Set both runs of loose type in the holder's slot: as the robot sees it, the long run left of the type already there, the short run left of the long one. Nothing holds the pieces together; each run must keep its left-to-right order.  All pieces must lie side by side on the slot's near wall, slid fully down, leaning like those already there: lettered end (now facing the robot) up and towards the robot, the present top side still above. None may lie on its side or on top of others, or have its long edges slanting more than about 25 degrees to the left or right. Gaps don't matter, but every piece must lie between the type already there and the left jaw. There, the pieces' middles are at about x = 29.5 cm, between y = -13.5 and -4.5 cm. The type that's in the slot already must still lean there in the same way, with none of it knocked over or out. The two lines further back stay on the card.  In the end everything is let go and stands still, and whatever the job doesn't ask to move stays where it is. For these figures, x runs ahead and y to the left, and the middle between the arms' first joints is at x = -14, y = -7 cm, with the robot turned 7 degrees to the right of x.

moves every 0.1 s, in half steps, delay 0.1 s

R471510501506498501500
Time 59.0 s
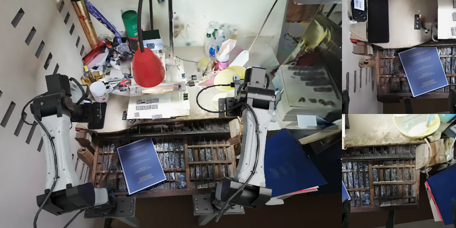C557 R557666360501588547600500499098 L416666356496589546600502504098

R444522505514496502500
R435522504516496503500
R432510507526498502500
R433502515530502503500
R430510517530502503500
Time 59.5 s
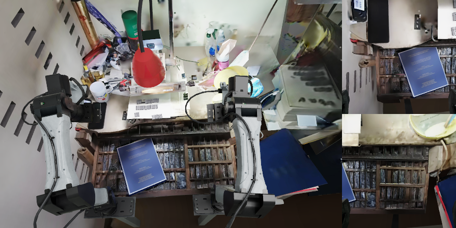C557 R546672360497586550600501505098 L416666356496589546600502504098

R428510521532504505495
R429510525534506505495
R431508525534506505500
R431506527534506505481
R430504529535506508481
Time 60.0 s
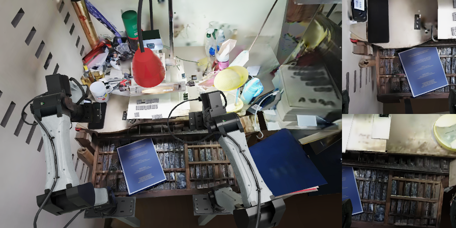C557 R529680360493579560599501511089 L416666356496589546600502504098

R430504529535506508490
R430502531535508508493
R430500533537508510493
R432500533535506510500
R429508535535506510500
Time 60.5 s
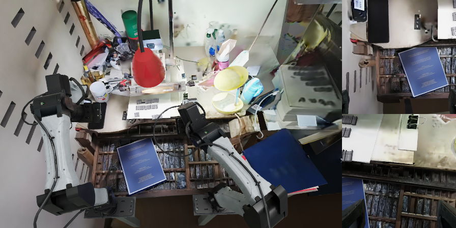C557 R513687362489570571599500515069 L416666356496589546600502504098

R427512537533506509500
R425510536533504509500
R427508541535504512500
R425506540537504512500
R427506541534504514500
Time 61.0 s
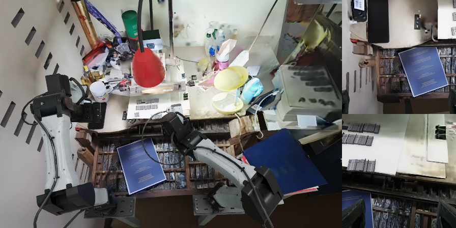C557 R499696366486559579598499518069 L416666356496589546600502504098

R428506543534502514500
R436502546534502514500
R445500542530502513500
R451494537529500511500
R466482525523500510500
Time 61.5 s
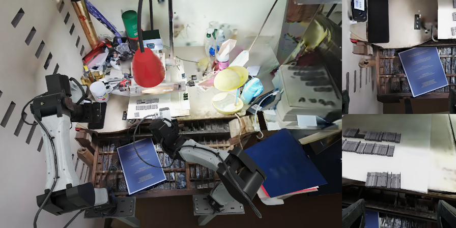C557 R486704373483548586598499520069 L416666356496589546600502504098

R474482524519500507500
R480486523515502507500
R482496523512502504500
R487500520510502502500
R489494520508500501500
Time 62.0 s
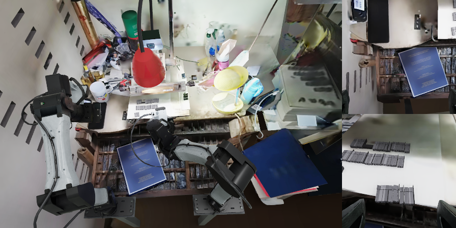C557 R482705376481542589598501520069 L416666356496589546600502504098

R489492520510502504500
R489492520508502503500
R487494520508500503500
R489488518508500503500
R491480517508502503500
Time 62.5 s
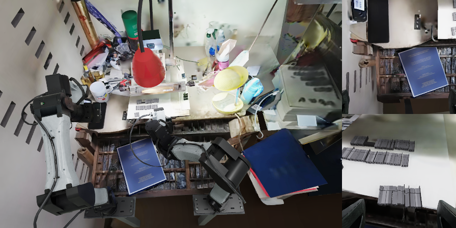C557 R480708378481541589598500521069 L416666356496589546600502504098

R494480513508502503500
R494480513506502503500
R496480513506502503500
R496480513506502503500
R496482512506502503500
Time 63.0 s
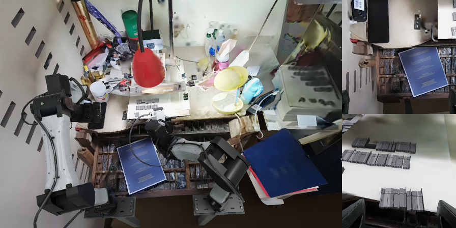C557 R480707379481540590598500521069 L416666356496589546600502504098

R499490508
R501496504
hold
hold
hold
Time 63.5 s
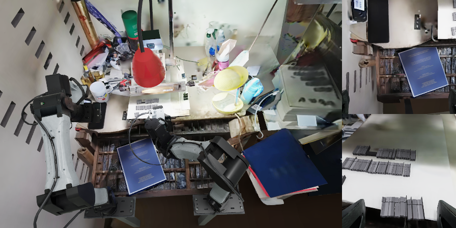C557 R479705380481538591598501520069 L416666356496589546600502504098

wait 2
R499508506500500502500
R498516514501498504500
R498518514
R494520509501498504500
R491518503501496506500
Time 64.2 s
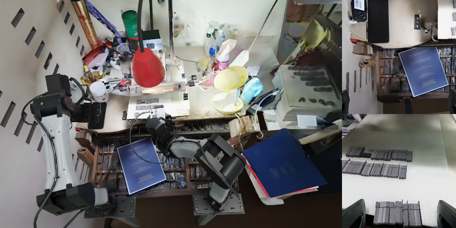C557 R480707382482536591598502518069 L416666356496589546600502504098

R492522501499494506500
R494524499497494504500
R497528495498494502500
R497532491496494499500
R498530489496494499500
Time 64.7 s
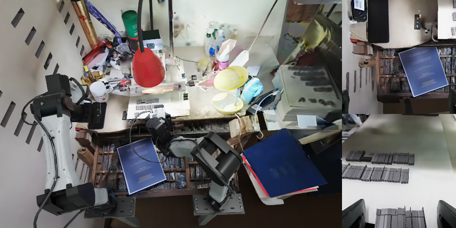C557 R479708384481534592598504518069 L416666356496589546600502504098

R498526489496494499500
R498520489496494499500
R500520490494494499500
R500522490494494497500
R500522490494496497500
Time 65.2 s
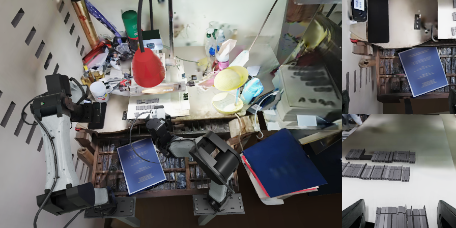C557 R479709384481533592598505519069 L416666356496589546600502504098

R500518490494496497500
R499512494
R499508496
R501506496
R500504498
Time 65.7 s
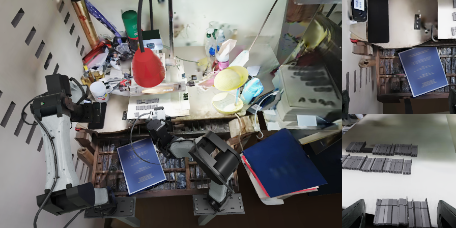C557 R479711383479535591598504521069 L416666356496589546600502504098

R500504498
R500504498
R500504498
R500504498
R502504498
R500504498
R500504498
R500504498
R502504498
R502504498500500500495
R502504498500500500495
R502504498500500500494
R502502498500500500494
R500502498500500500494
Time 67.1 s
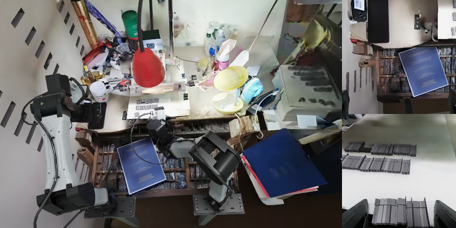C557 R479711383480535591598504520061 L416666356496589546600502504098

R498502498500500500494
R498502500500500500494
R498502500498498500494
hold
hold
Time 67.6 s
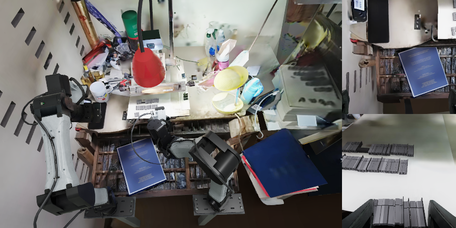C557 R480711383481535592598503519051 L416666356496589546600502504098

hold
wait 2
R498502498500498500495
R496502497500498500495
R498502498500498500494
R498502498500500500495
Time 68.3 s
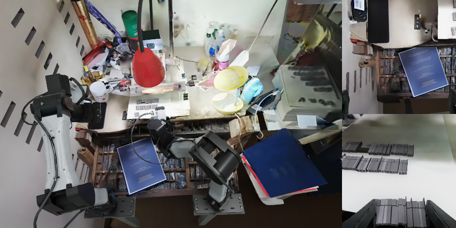C557 R480711383481535592598504519046 L416666356496589546600502504098

hold
hold
R498502498500500500507
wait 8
R500484500
R500466500
R502434500500502500500
R504402503504506503500
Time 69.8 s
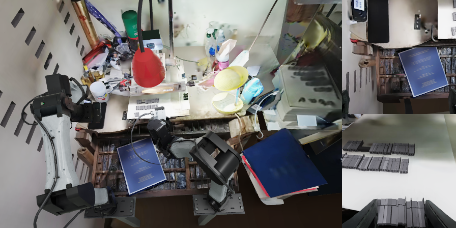C557 R480711383480537591598503520044 L416666356496589546600502504098

R505362509509510506500
R507326519516514511500
R510344524520516513500
R517348531520518511500
R521358536519520509500
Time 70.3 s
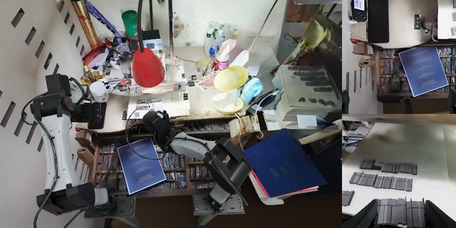C557 R478697382480539590598502521044 L416666356496589546600502504098

R519362544517518509500
R521358548520518511500
R524390538518516511500
R529418531515514508500
R526434525515514507500
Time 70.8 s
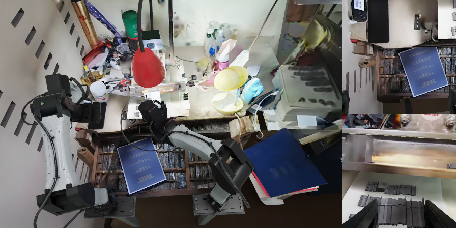C557 R476684385481538590598502519044 L416666356496589546600502504098

R522430524517512509500
R520426526518512511500
R518422525520512511500
R517428523518512511500
R512444514517508509500
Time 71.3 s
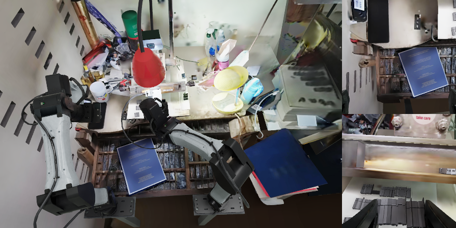C557 R478682387484538591599502517044 L416666356496589546600502504098

R509462508511506506500
R506476501507502505500
R504486501
R502492498
R500500498
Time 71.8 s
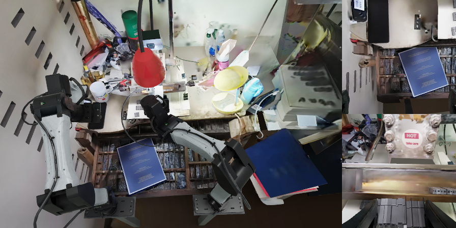C557 R479676389486531594599505514044 L416666356496589546600502504098

R498506498
R498508498
R498508498
R498508500
R498508498
R498508498
R498508500
R498508498
R500508514
R500508526496500497500
R499508528
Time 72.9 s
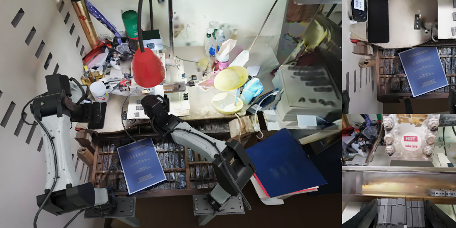C557 R480675389485531594599505514044 L416666356496589546600502504098

R495508532
R489512529
R489512529
R489512529496500497500
R488508522
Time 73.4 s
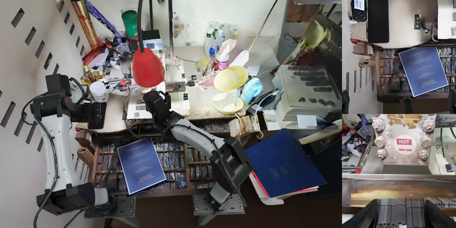C557 R481676393487532594599505512044 L416666356496589546600502504098

R488508522
R491514521
R490516523
R491514519
R490508515
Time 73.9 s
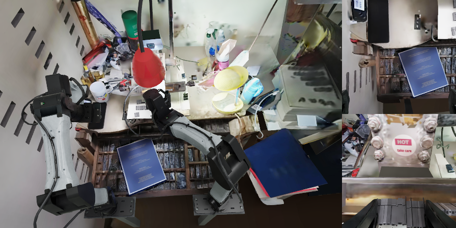C557 R481678396487533594599504512044 L416666356496589546600502504098

R490502513
R490502513
R490502513
R490502513
R492502509
R495500505
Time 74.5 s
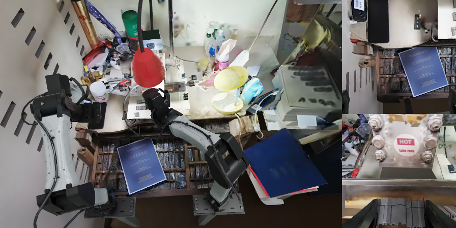C557 R480678397487533594599504512044 L416666356496589546600502504098

hold
hold
hold
hold
hold
R500502500500500500514
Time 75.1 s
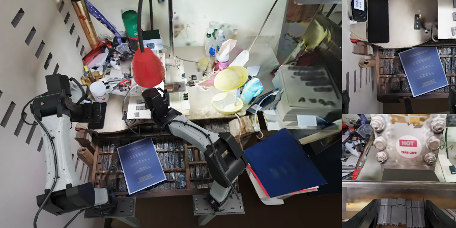C557 R480678397487533594599504513044 L416666356496589546600502504098

hold
R500502500500500500496
R504506499498502500494
R504506499498502498495
R504506499
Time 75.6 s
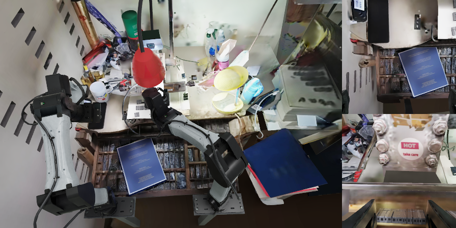C557 R479677398486532594599505513049 L416666356496589546600502504098

R504506499
R504506499
R502506498
R502506498
R502506498
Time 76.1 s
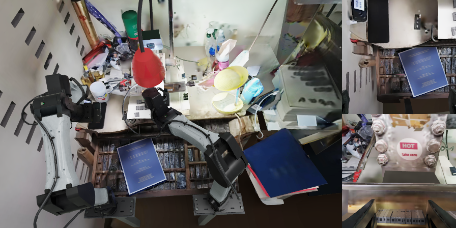C557 R480677398486532594599505513048 L416666356496589546600502504098

R500506498
R500506498
R500504498
R500504498
hold
hold
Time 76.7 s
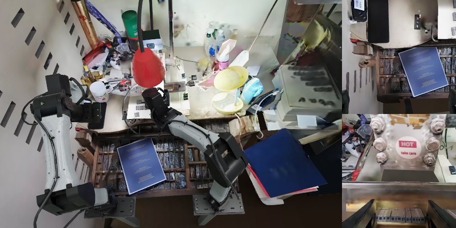C557 R480678398487533594599504512048 L416666356496589546600502504098

hold
R500492500504500501500
R500482500508500501500
R500480500508500501500
R500480500508500503500
R503482470508500503500
R506482440506500503500
R507482442506500503500
R497488433
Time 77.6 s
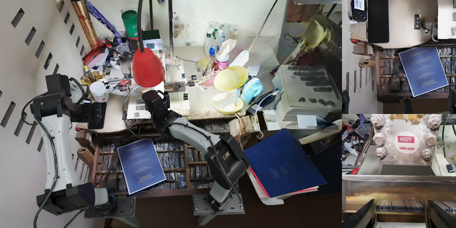C557 R480678394488532594599503512048 L416666356496589546600502504098

R489500429503498505500
R486512425
R469520442499498506500
R457524465501500508500
R447536479499500508500
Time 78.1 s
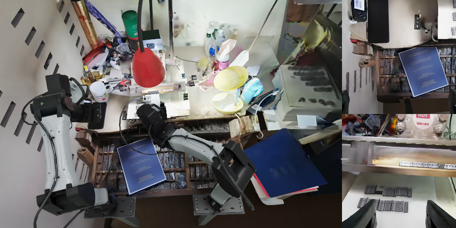C557 R476681382485532593599501515048 L416666356496589546600502504098

R437554490
R432558495497498506500
R429546499501498508500
R436534508504498513500
R443524513506498515500
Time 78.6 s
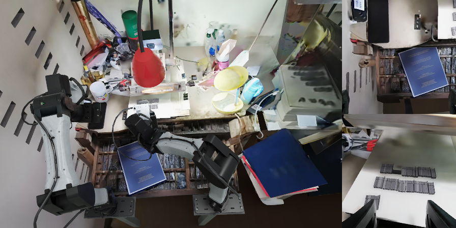C557 R465696379485538591599498517048 L416666356496589546600502504098

R455520517504500513500
R461512516504500513500
R466502513506498513500
R472500510506498513500
R476500510504498513500
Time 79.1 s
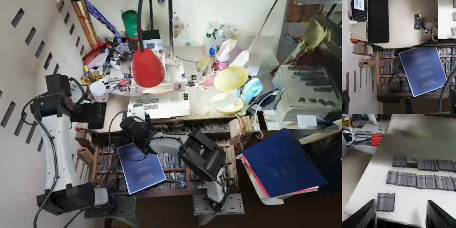C557 R459704382484538591599499517048 L416666356496589546600502504098

R478502509504498511500
R480502511504498511500
R482500511504498511500
R482500513503498509500
R482500511503498509500
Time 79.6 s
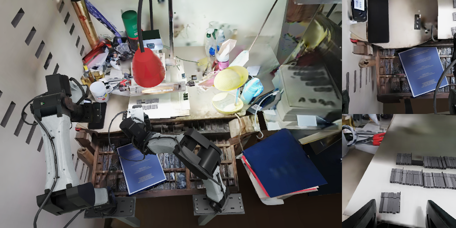C557 R458707383484537591599500517048 L416666356496589546600502504098

R482496509503498509500
R485492506503498509500
R487488506503498509500
R487486506503498509500
R487486504503498509500
R489488504503498509500
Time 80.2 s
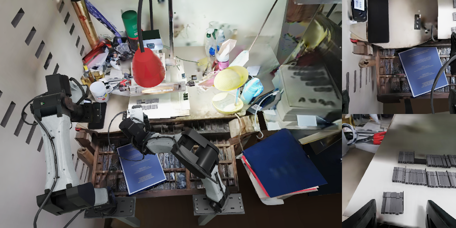C557 R457708383484537591599500517048 L416666356496589546600502504098

R489490504503498509500
R491496503501498506500
R494498501
hold
hold
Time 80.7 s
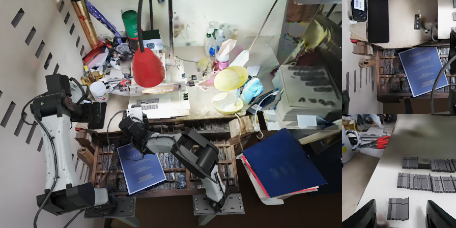C557 R455707384482535592598504518048 L416666356496589546600502504098

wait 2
R499508506
R498512510500502500500
R496514513500504500500
R498514514
R499512508
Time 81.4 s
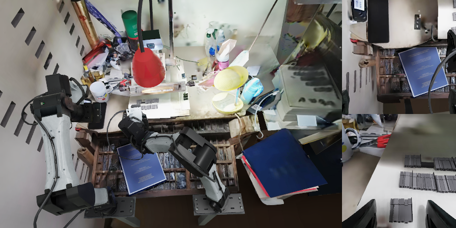C557 R454709385482536592598504518048 L416666356496589546600502504098

R503512505
R504512503
R506510501
R506508501
R508508499
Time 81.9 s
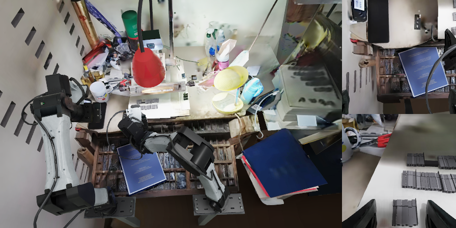C557 R453710386482535592598505517048 L416666356496589546600502504098

R508508499
R508508499
R508510499
R508510499
R508510499
R508508499
R506506499
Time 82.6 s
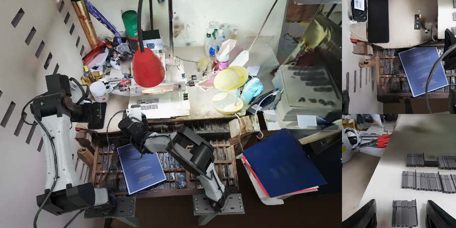C557 R454711386482535592598505517048 L416666356496589546600502504098

R506504499
R506504499
R504504499
R504506499
R504504499
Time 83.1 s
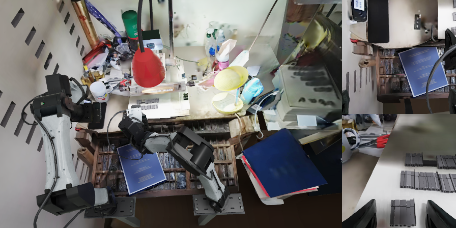C557 R454711386483535592598505517048 L416666356496589546600502504098

R502504498
R502504498
R502504498
R502504498
R502504498
R502504498
R502504498
R502504498
R502504498
R500504498498500498495
R502504498498502498495
R500504498498500498494
R496504497498498498494
R494502497498498500494
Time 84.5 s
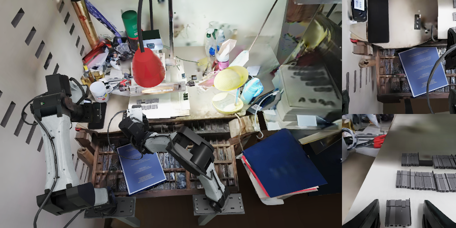C557 R455711386485535593599504515040 L416666356496589546600502504098

R492502497498496500494
R492502497498496500494
R492502497498496502494
R490500498498496502494
R490500498498496502495
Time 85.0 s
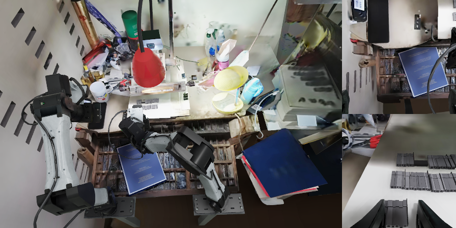C557 R456711387487535593599503513030 L416666356496589546600502504098

R490500498
R490502498
R492500499
R492500499
R494500499500498502495
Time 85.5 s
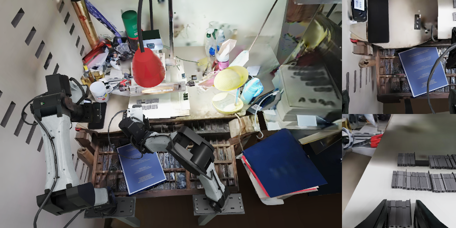C557 R456711387486535593599503514027 L416666356496589546600502504098

R496500499500498502495
R498500500500500502494
R498500500
hold
hold
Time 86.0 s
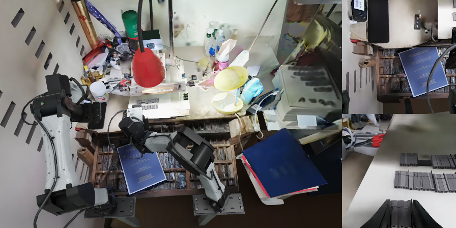C557 R455711387485535592599504515021 L416666356496589546600502504098

hold
R500502500502500498495
R500500500502500498507
hold
hold
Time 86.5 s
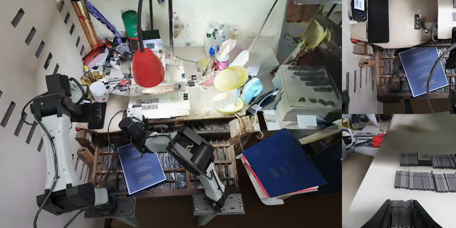C557 R455711387485536592599504515020 L416666356496589546600502504098

hold
hold
hold
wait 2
R505482495
R508464489
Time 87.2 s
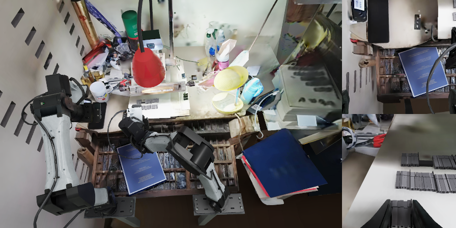C557 R455711387484535592599504515020 L416666356496589546600502504098

R525432484502504500500
R540400476504506501500
R562364480508508503500
R577332490513512508500
R563360498515512510500
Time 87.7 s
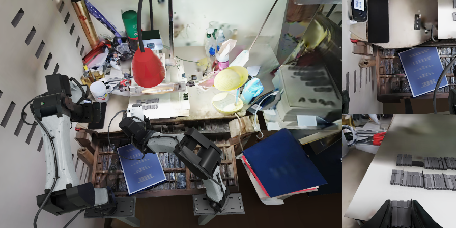C557 R458704383484538591599501517020 L416666356496589546600502504098

R563372510513514508500
R569382525512514504500
R565384537510514502500
R554366541513512508500
R536378530515508510500
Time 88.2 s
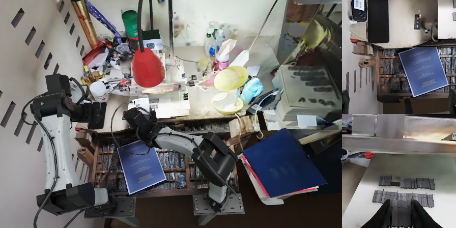C557 R466690385487537592599500514020 L416666356496589546600502504098

R528404515513506510500
R525428506511506508500
R525432506511508508500
R525428508513508510500
R523424508514510512500
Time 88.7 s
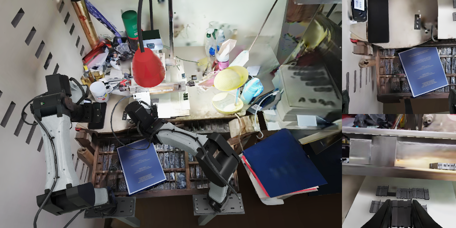C557 R468685386486537592599500515020 L416666356496589546600502504098

R521428507514508512500
R517444507511508510500
R512472504507506505500
R505496505
R502508502
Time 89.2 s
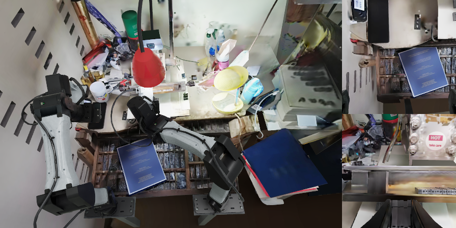C557 R470675387487531594599505512020 L416666356496589546600502504098

R500510502
R498510502
R498512502
R498512500
R498514500
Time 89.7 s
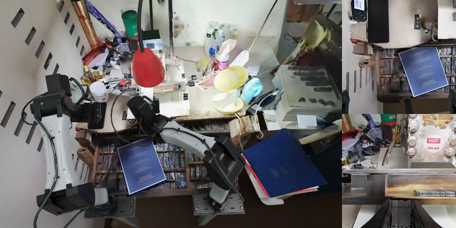C557 R470674388488530595599506511020 L416666356496589546600502504098

R500514500
R498514500
R498512500
R498508500
R498508500
